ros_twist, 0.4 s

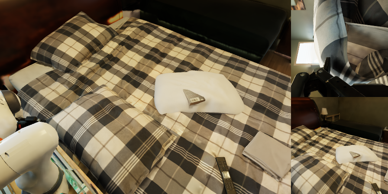R 125 403 316, 63 -78 -5, -4 4 -100, 87. Camera 117 -393 1230, 48 42 -77, 66 -75 0

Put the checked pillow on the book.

twist: {linear: {x: -0.001, y: 0.001, z: 0.000}, angular: {x: 0.00, y: 0.00, z: 0.00}}
gripper: {position: 0.087}
